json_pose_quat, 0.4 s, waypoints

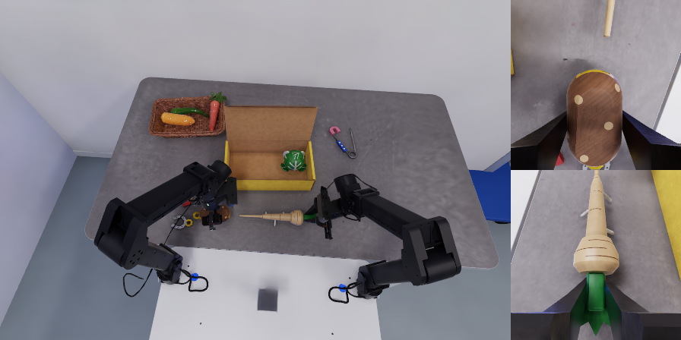R 206 -122 35, 0 66 -75, 100 5 4, 19. L 193 188 54, -1 -6 -100, -99 -16 2, 56. Camera -160 45 957, 50 2 -86, 7 -100 2
{"right": {"position": [0.206, -0.122, 0.035], "rotation": [0.243, -0.640, -0.682, -0.256], "gripper": 0.019}, "left": {"position": [0.193, 0.188, 0.054], "rotation": [0.027, 0.761, -0.648, 0.014], "gripper": 0.056}}

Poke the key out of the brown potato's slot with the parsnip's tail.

{"right": {"position": [0.229, -0.114, 0.100], "rotation": [0.246, -0.650, -0.678, -0.240], "gripper": 0.000}, "left": {"position": [0.191, 0.196, 0.067], "rotation": [-0.003, 0.827, -0.562, -0.011], "gripper": 0.016}}
